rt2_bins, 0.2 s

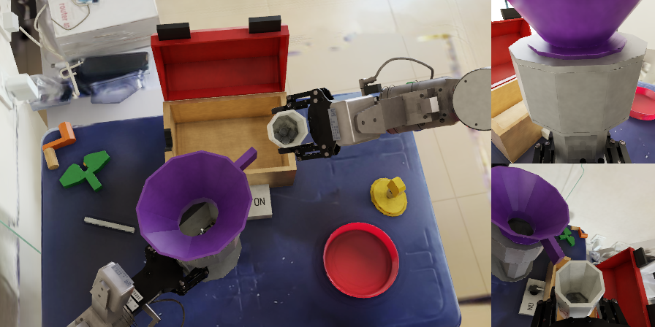R 461 -85 294, 19 82 -54, 92 5 40, 46. L 358 62 130, 57 -81 -16, -82 -58 1, 54. Camera 153 12 988, 36 -5 -93, -14 -99 0

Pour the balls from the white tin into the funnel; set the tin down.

0 128 139 143 125 118 142 145 128 128 128 128 128 128 116
